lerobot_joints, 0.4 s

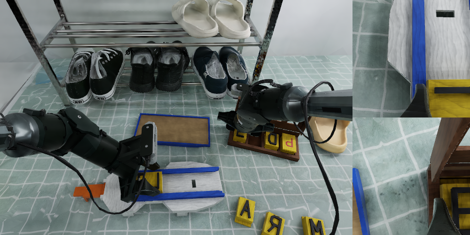R joints 30 112 -71 -38 36 76, 420 -157 46, 47 -16 -87, -32 -95 0, 39. L joints -16 90 -43 -57 46 108, 244 86 74, 2 -59 -81, -100 -4 0, 58. Camera 2 35 527, 69 0 -72, -1 -100 0
{"right_j1.pos": 30.3, "right_j2.pos": 112.0, "right_j3.pos": -70.7, "right_j4.pos": -37.5, "right_j5.pos": 36.0, "right_j6.pos": 76.3, "right_grip.pos": 41, "left_j1.pos": -15.6, "left_j2.pos": 90.4, "left_j3.pos": -43.4, "left_j4.pos": -56.7, "left_j5.pos": 46.5, "left_j6.pos": 108.0, "left_grip.pos": 61}

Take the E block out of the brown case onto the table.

{"right_j1.pos": 29.6, "right_j2.pos": 112.8, "right_j3.pos": -68.9, "right_j4.pos": -40.2, "right_j5.pos": 33.0, "right_j6.pos": 78.7, "right_grip.pos": 41, "left_j1.pos": -16.2, "left_j2.pos": 91.4, "left_j3.pos": -43.4, "left_j4.pos": -57.2, "left_j5.pos": 45.2, "left_j6.pos": 108.6, "left_grip.pos": 60}
